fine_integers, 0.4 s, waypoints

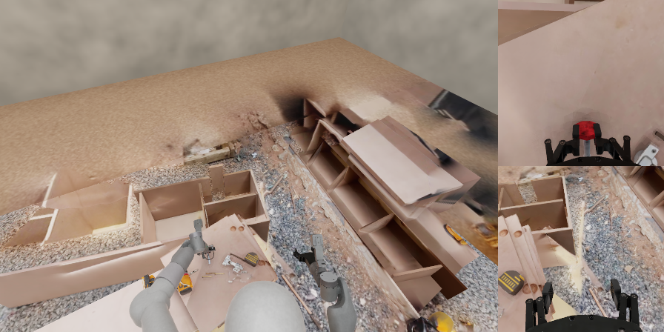R 462 -226 304, 81 11 -58, 13 -99 0, 70. L 562 247 81, 30 -5 -95, 26 -96 13, 18. Camera -66 48 1403, 69 -2 -72, 0 -100 2
46205,-22626,30430,-27282,-1707,-14160,7040,56222,24694,8132,29845,4261,4480,1753

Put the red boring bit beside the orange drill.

46205,-22626,30430,-27282,-1707,-14160,7040,55877,26819,7528,30277,-2275,3819,0
